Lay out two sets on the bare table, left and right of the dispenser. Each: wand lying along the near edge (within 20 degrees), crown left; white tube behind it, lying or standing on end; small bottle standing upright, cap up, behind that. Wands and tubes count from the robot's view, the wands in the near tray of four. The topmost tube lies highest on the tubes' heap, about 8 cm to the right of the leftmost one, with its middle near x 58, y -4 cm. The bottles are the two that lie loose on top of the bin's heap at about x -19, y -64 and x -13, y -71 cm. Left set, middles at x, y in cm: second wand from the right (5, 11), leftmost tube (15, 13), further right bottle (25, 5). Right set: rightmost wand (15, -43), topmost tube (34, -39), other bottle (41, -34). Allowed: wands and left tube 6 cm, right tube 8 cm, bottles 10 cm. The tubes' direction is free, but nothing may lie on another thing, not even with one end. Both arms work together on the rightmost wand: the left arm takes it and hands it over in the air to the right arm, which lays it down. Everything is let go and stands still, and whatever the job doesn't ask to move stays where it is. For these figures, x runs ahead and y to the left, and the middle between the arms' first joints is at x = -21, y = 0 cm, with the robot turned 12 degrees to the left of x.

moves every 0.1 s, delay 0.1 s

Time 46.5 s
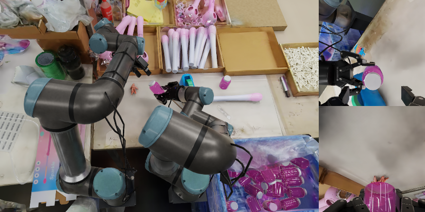C564 R504760394436564542445500416052 L489741403562567459444574537088

hold
hold
hold
L504503497500500500481
L507507494500500500481
L511510492500500500481
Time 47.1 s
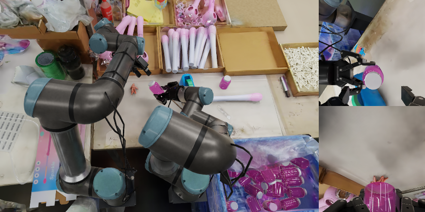C564 R503760394436564542445500416052 L489741403562567459444574537088

L513512490
L514513490500500500492
L515514490
L515514490
L515514490
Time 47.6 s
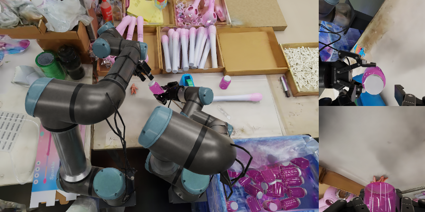C564 R503760394436564542445500416052 L493745401562567459444575537069

L515515490
L515515490
L515515490
L515515490
L514514490
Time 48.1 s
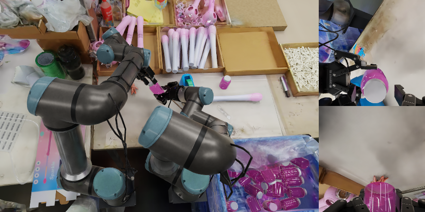C564 R503760394436564542445500416052 L497749398562567459444575537069

L513513491
L509509493
L506506496
L503503498500499500460
L501500499500499500460
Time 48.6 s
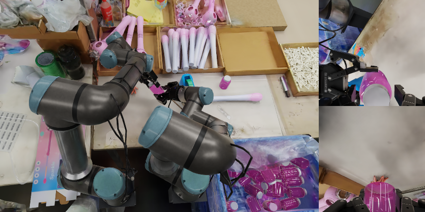C564 R503760394436564542445500416052 L500753395562567459444575537069

L500499500500500500460
hold
L500499500500500500460
L500499500500500500460
R500500500500500500520 L500499500500500500460
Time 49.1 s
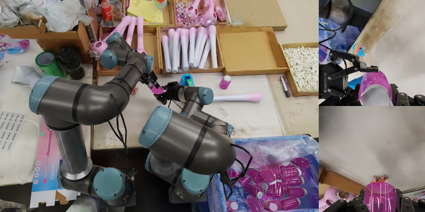C564 R503760394436564542445500416052 L501753395562567459444575536052

R500500499500500500520 L500499500500500500460
R500500499500500500520
R500500499500500500520
R508493495500500500520 L494493504
R515485490500500500505 L488486508
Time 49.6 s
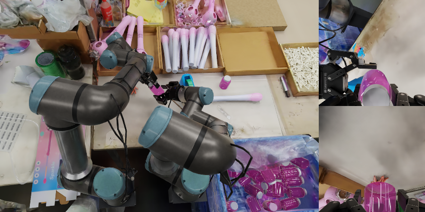C564 R504760394436564542445500416070 L501753395562567459444575536052

R521479485 L482480512
R525474483 L478476515
R520478486 L482481512
R514484490 L487486509
R508491494 L492492505
